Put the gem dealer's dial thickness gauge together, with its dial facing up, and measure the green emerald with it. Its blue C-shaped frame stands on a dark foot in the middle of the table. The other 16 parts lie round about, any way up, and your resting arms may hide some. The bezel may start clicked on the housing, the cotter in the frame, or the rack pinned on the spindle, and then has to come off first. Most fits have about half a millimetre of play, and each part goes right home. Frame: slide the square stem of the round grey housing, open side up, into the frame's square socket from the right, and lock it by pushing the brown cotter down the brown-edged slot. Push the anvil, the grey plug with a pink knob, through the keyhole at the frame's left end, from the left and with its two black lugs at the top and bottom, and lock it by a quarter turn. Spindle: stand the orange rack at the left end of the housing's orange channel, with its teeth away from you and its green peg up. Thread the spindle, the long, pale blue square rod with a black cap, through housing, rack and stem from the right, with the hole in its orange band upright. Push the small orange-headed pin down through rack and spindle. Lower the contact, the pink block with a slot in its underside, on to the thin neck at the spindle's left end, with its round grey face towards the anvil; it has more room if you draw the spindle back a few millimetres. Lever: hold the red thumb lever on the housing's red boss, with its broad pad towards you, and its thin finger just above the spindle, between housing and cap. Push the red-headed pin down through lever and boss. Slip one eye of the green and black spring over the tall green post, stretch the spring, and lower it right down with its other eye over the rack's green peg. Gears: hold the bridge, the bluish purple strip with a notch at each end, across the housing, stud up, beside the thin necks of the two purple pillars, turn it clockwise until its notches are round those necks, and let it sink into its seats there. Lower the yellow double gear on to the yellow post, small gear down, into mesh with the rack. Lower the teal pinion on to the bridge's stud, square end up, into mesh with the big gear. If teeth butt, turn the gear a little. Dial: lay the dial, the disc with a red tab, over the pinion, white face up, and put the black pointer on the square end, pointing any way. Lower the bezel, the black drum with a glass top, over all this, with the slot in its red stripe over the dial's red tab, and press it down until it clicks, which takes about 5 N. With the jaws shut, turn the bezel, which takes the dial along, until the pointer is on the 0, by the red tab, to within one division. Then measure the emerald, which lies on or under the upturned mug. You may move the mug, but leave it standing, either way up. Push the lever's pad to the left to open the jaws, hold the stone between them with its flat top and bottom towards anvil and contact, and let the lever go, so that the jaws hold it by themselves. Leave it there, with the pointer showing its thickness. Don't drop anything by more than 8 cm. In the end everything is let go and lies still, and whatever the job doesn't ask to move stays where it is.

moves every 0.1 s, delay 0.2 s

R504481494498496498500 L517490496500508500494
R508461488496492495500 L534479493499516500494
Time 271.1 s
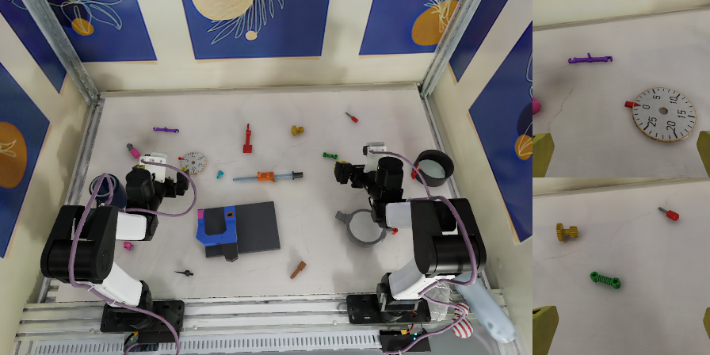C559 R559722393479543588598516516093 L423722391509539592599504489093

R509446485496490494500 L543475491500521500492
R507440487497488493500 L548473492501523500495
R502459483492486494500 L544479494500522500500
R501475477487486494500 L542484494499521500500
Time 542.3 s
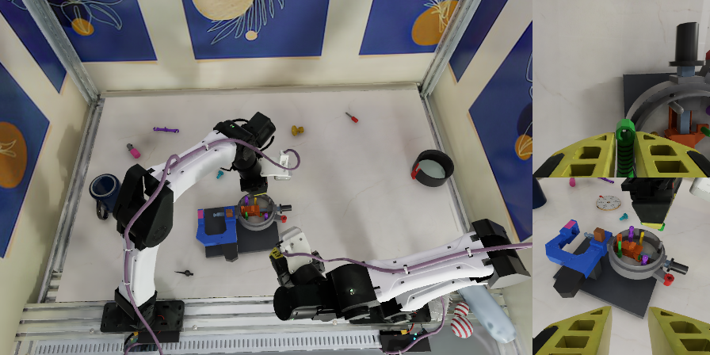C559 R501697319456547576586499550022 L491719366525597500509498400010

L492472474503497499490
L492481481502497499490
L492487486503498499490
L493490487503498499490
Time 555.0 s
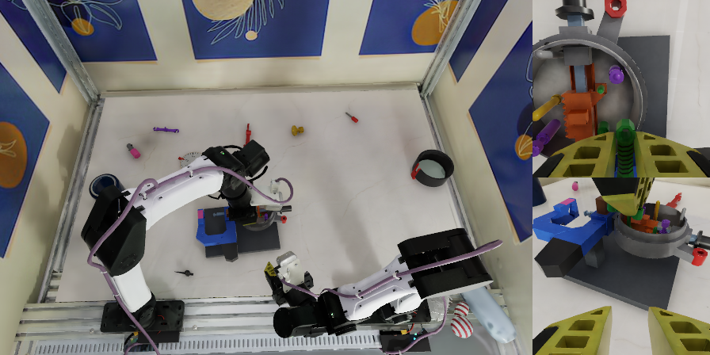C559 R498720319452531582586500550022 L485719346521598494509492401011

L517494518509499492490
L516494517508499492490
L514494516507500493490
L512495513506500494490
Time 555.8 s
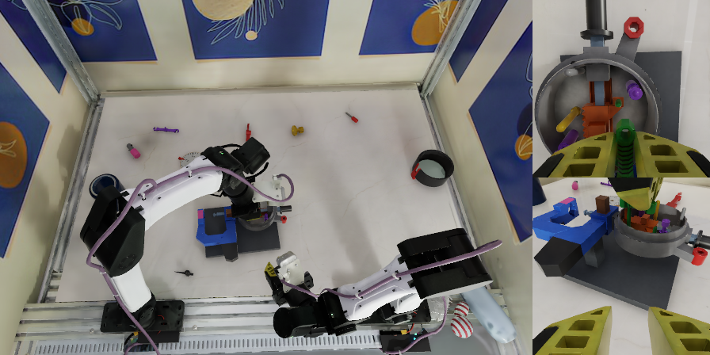C559 R498720319452531582586499550022 L488718349527596500509497400011

hold
hold
hold
L500500500
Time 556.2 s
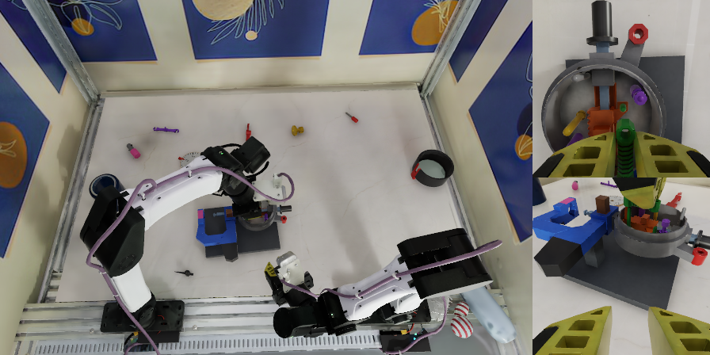C559 R498720319452531582586499550022 L489717350528596501509498400011

L501501501
L501502501
L501502501
L501502501
L501502501
L501502501
L501502501
L501502501
L500502501
L500502501
L500502501
L500502501
L500502500
hold
L500502500
hold
L500503501
L501503501
L501503501
L500502500
L500502500
L500503500
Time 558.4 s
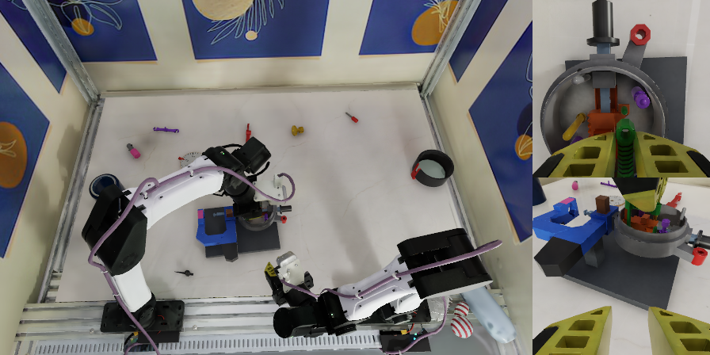C559 R498720319452531582586499550022 L489718350528596500509498400011

L499504499
L499505499
L499505499
L499506499
L499507499
L499506499
L499506499
L499506499
L499506499
L499506499
L499505499
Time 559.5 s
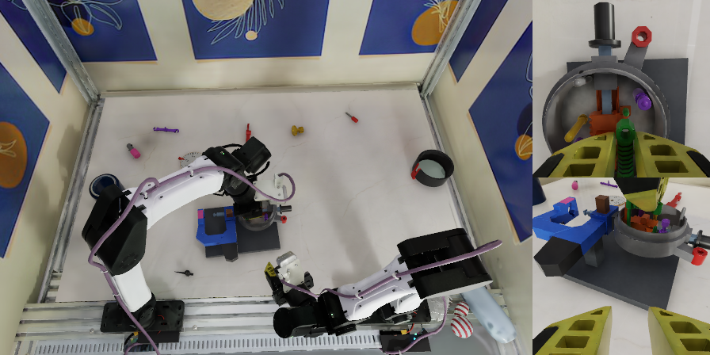C559 R498721319452531582586499550022 L489718351528596501509498400011

L500502499
hold
hold
hold
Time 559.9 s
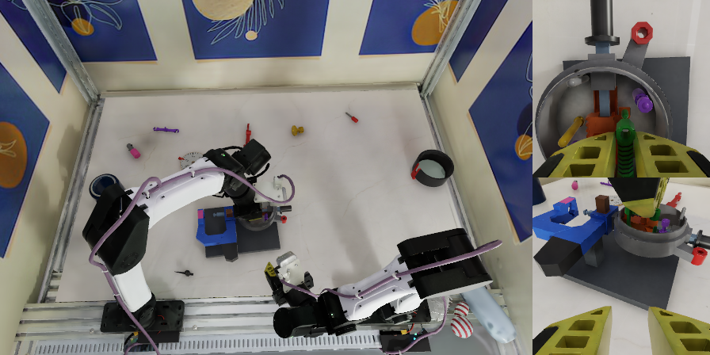C559 R498721319452531582586499550022 L489720350528596500509498400011

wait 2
L500499500
L501500500
L502501500
L502502499
L502502500
L502503500
L503504500
L503505500
L503505500
L503506500
L504505500
L503505500
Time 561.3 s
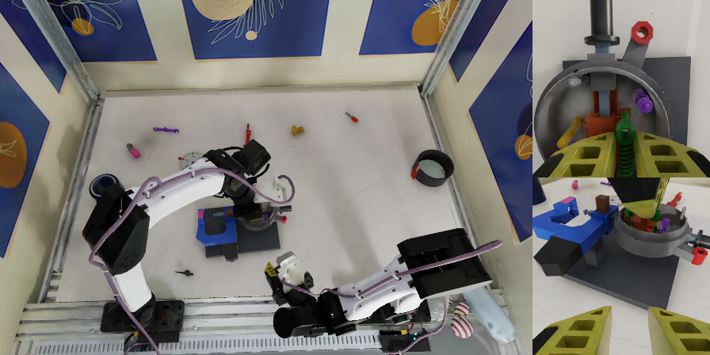C559 R498721319452531582586499550022 L489721350528596500509498400011

L503504500
L504503500
L504503500
L503502500
L503501500
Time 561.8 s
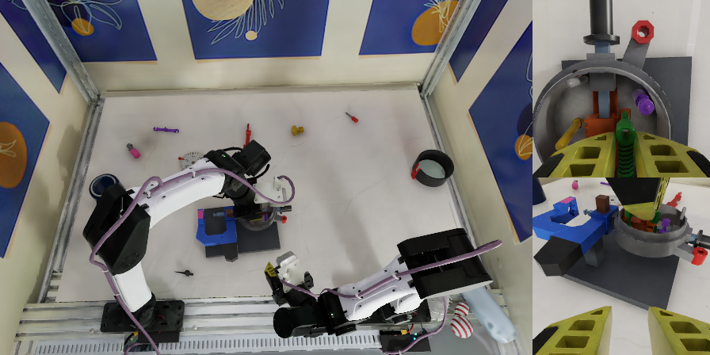C559 R498721319452531582586499550022 L489721350528596500510497400011

L503500500
L502500500
hold
hold
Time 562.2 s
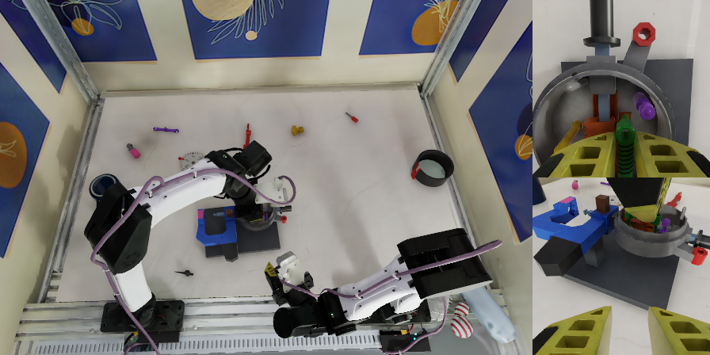C559 R498721319452531582586499550022 L489722351528596500510498401011

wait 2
L500501500
hold
L500502500
L500503500
L500503500
L500504500
L500503500
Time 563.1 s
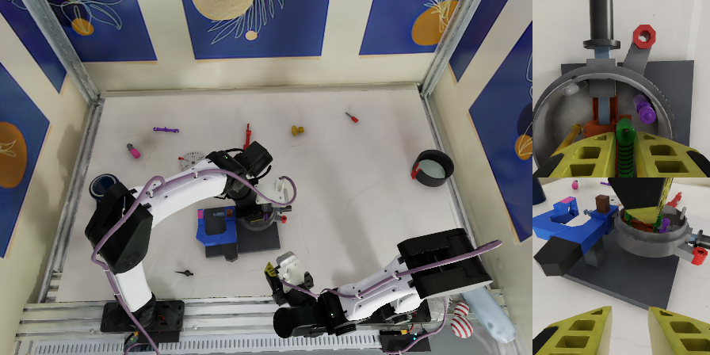C559 R498721319452531582586499550022 L490722351528596501510498401011

L500503500
L500504500
L500504500
L500505500
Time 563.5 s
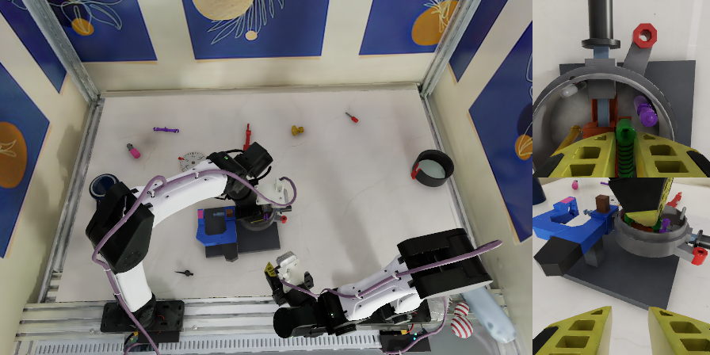C559 R498721319452531582586499550022 L490723351528596501510498401011

L500506500
L499507499
L499509499
L499509499
L499508499
L498508499
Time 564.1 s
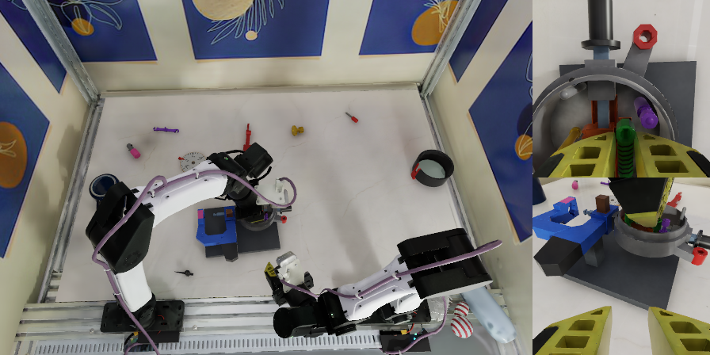C559 R498721319452531582586499550022 L490723351528596501510498400011

L498509499
L498509499
L499508499
L499508499
L499508499
L498508499
L498508499
L498508499
L499508499
L499508499
L498506498
L498504498
L498502498
L499500499
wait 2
L498500499
L498500499
L498500499
L498500499
hold
L498501499
L498502499
L498503499
L498504499
L498505499
L498505499
L498506499
L498507499
L498508499
L498508499
L498508499
L498508499
L498508499
L498508499
L498508499
L498508499
L498508499
L498508499
L498508499
L498508499
L498508499
L498508499
L498506499500500501504
L499504499
L499503499499500501507
L499503499
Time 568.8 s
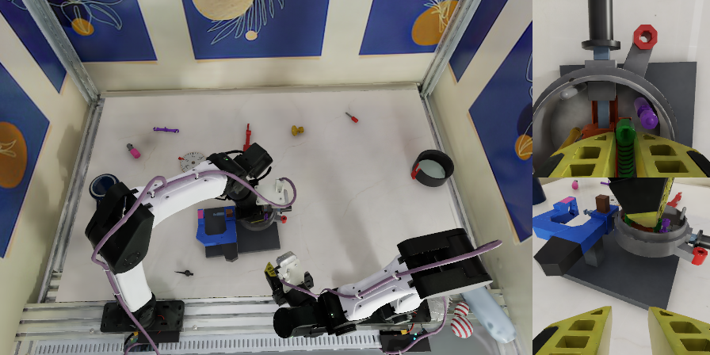C559 R498721319452531582586499550022 L490723351528596501510498400011

L498503499499500502500
L498504499499500504500
L498504499499500504500
L497504499499500505500
L497504499499499506500
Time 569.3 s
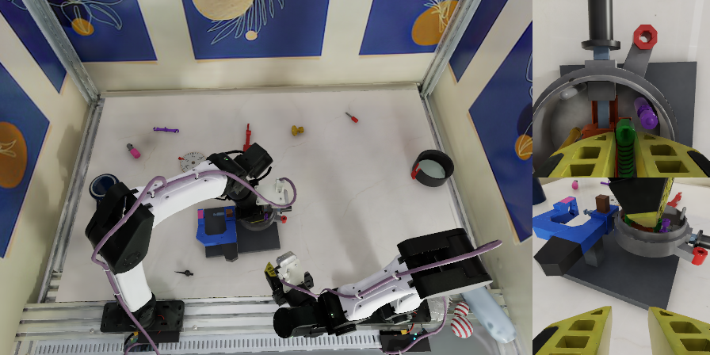C559 R498721319452531582586499550022 L490723351528596501510499400011

L497504499498499506500
L497504499498499506500
L497504499498499506500
L497505499498499506500
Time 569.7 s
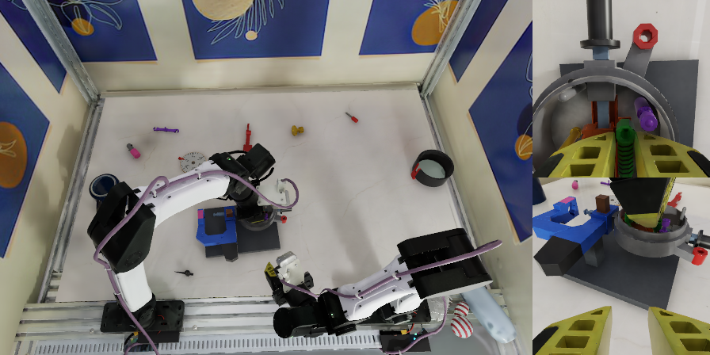C559 R498721319452531582586499550022 L490724351525597502510499400011

L497505499498499507500
L497505499498499507500
L497505499498500506500
L497505499498500506500
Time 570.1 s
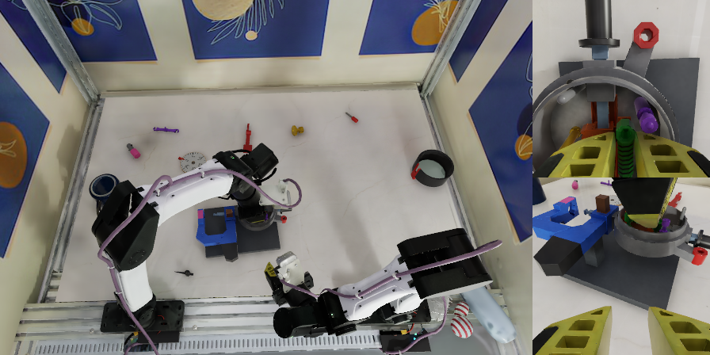C559 R498721319452531582586499550022 L490724351522598501510499400011

L497505499499499506500
L498505499499500505500
L499505500499500505500
L499505500499499504500
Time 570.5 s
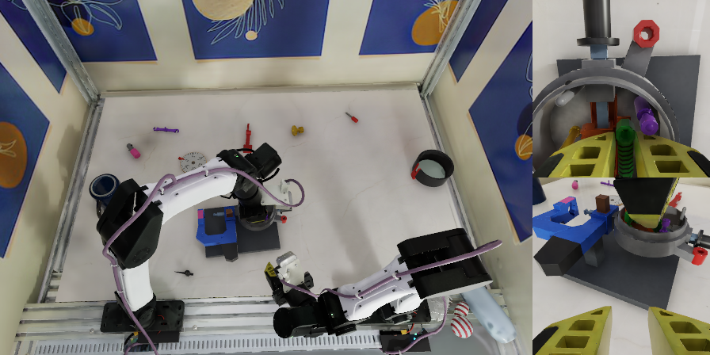C559 R498721319452531582586499550022 L490724351518598501509499400011

L499505500499499503500
L499505500
L499505499
L499505500
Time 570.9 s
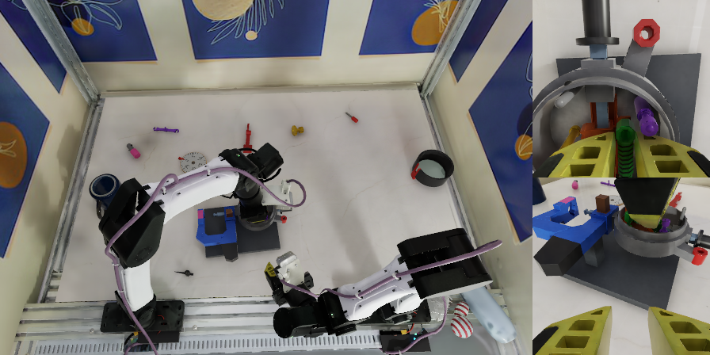C559 R498721319452531582586499550022 L490724351517599501509499400011

L499505500
L499505499
L499505500
L499505500
L499505500
L499505499
L499505500
L499505500
L500502500500500501500
L500500500500500500500
L500500500500500500508
hold
L500500500500500500514
hold
L498500499500500501494
L498499499499500501487
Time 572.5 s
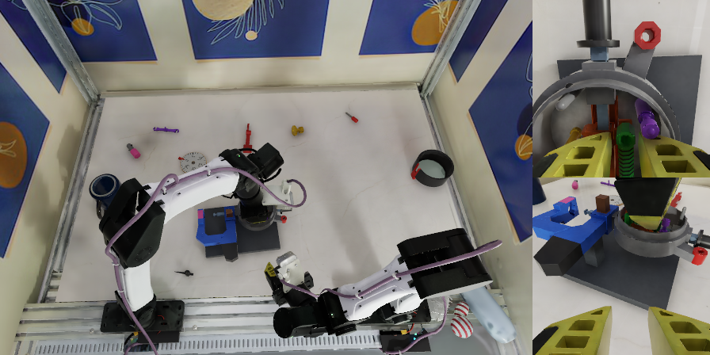C559 R498721319452531582586499550022 L490724351517599501509499400016

L497500499499500501492
L498499498
L498499498
L498499498
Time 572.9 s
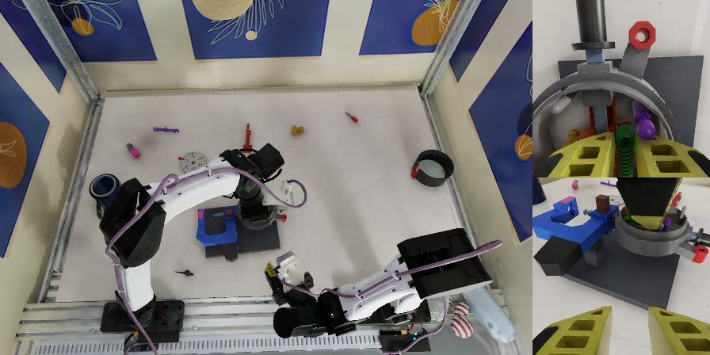C559 R498721319452531582586499550022 L490724351517599501509500400011

L498499499
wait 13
L500495499500500499505
L501490499500500499505
L500479500
L500470502
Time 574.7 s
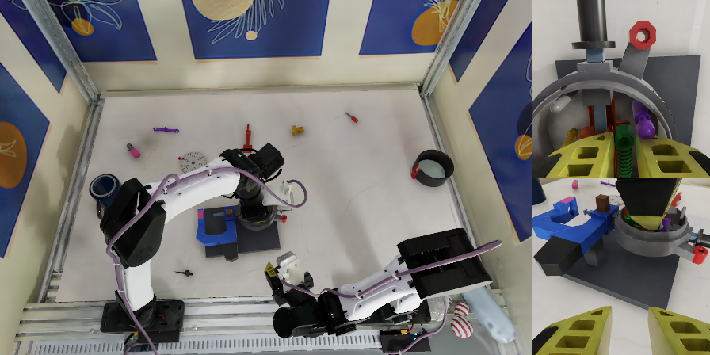C559 R498721319452531582586499550022 L490724351516599500509499400013

L499475502
L497485500
L495494499
L495496500
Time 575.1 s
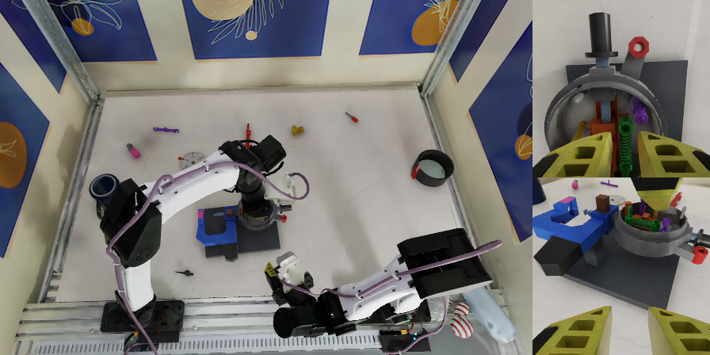C559 R498721319452531582586499550022 L492717351518598499509498400015

L497496501
L498495502503500500500
L498496502503500500500
L497496502503499500500
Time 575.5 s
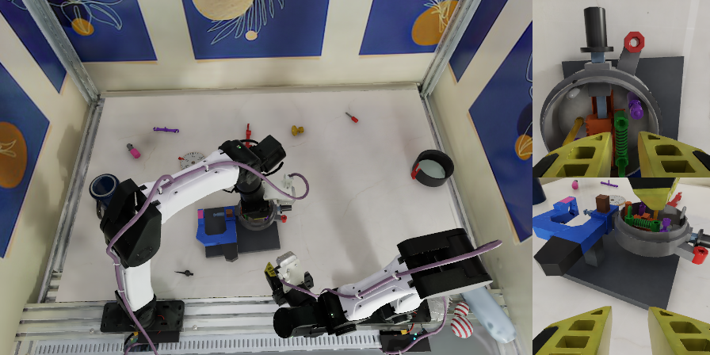C559 R498721319452531582586499550022 L491717350517599498509497400015

L498496502503499500500
L498497502
L497500502
L498502502
L499503501
L500502501
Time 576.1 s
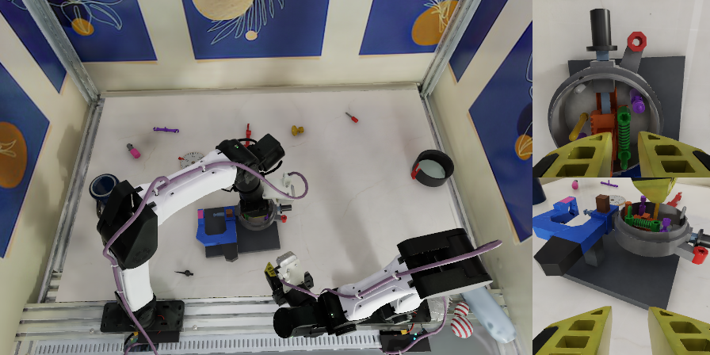C559 R498721319452531582586499550022 L491715351518598500509499400015

hold
hold
hold
hold
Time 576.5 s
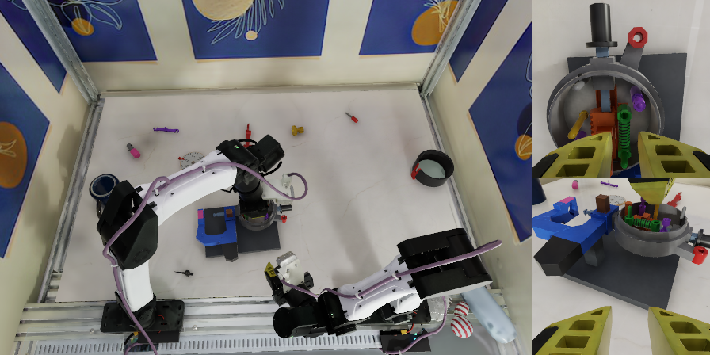C559 R498721319452531582586499550022 L490716350517599501509499400015

L498504500500500501495
L496508500500501502495
L495510500500501503493
L496510501
L498508502500501502500
L498508502500501502495
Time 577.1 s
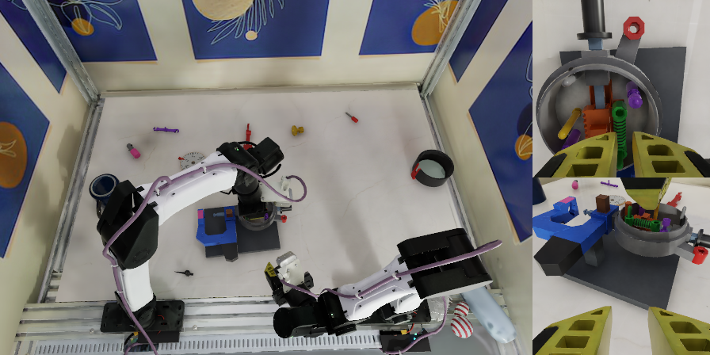C559 R498721319452531582586499550022 L489718349514599499509498400007

L497508502499501502495
L496511501
L497510501
L498509502
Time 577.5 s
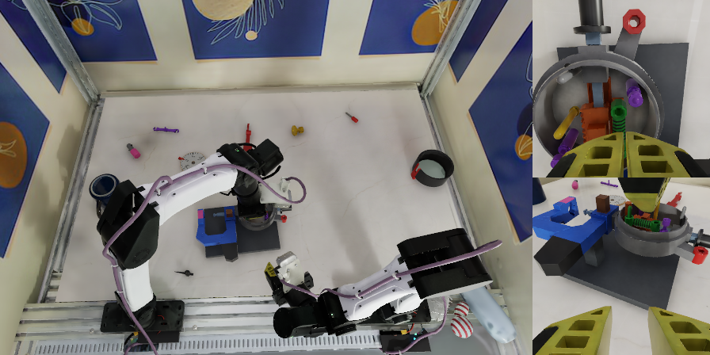C559 R498721319452531582586499550022 L488719349513599499509498400000

L500505504
L500505503
L499505503
L499505503
L499505503
L500505502
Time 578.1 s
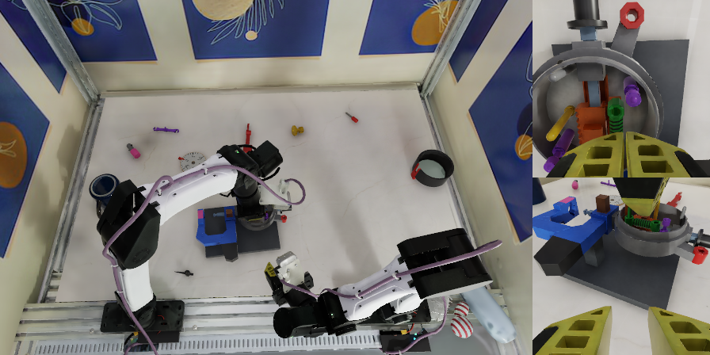C559 R498721319452531582586499550022 L487720349513599499509498400000

L500505501
L500505500
L500503500
hold
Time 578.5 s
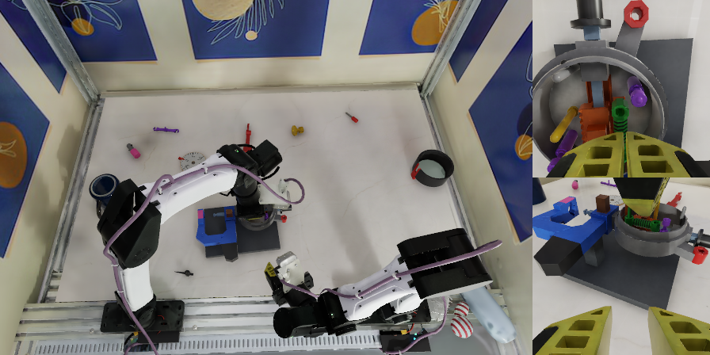C559 R498721319452531582586499550022 L487721350512599499508498400000

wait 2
L500502500
L500503501
L499504501
L499505501501500501500
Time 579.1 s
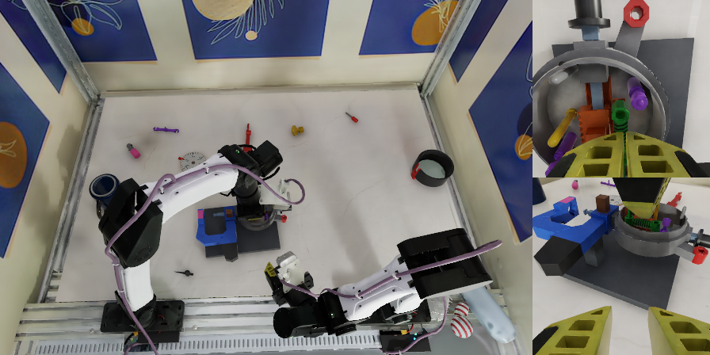C559 R498721319452531582586499550022 L487721350512599498508497400000

L498506501
L498507501
L497507500
L497507500500499502500
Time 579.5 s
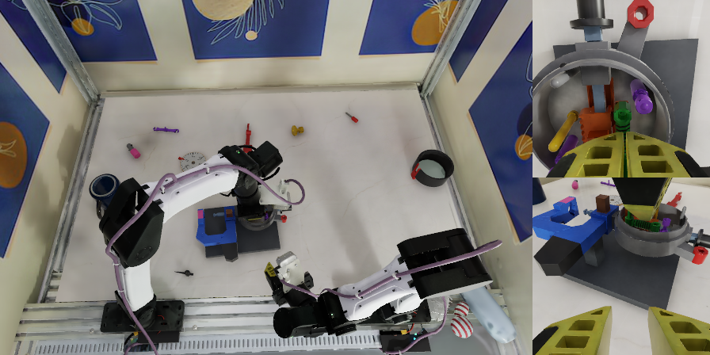C559 R498721319452531582586499550022 L487722350512599499508498400000

L497507500
L497507499
L497507499
L497507500
L497507500
L497507499
L497507500
L497507500
L496507500
L497507499
L497507499
L497507500
L497507500
L496495499
L496483499
L489473498500493502500
L483463498500487501500
L476467496499480500514
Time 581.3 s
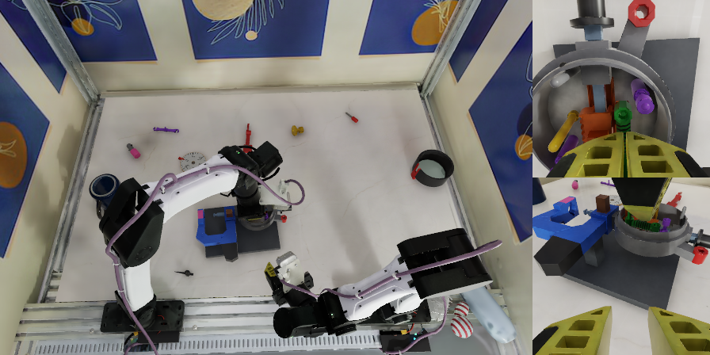C559 R498721319452531582586499550022 L487723350512599499508498400000

L471470493500475499507
L466476490499472499506
L464484487498470500500
L465489488498470500500
